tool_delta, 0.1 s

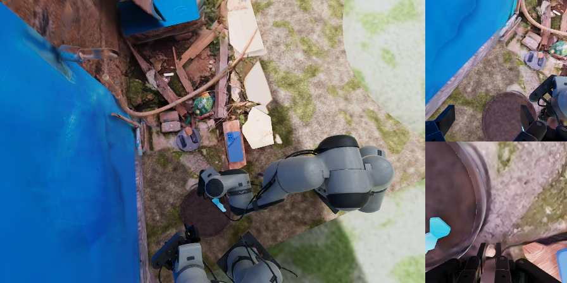R 50 1289 -47, 11 99 0, 12 -2 99, 17. L -124 928 -210, -30 88 36, 73 -3 69, 88. Camera 1429, 0 99 13, 100 0 0

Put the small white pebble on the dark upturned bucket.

R496458496501503506483
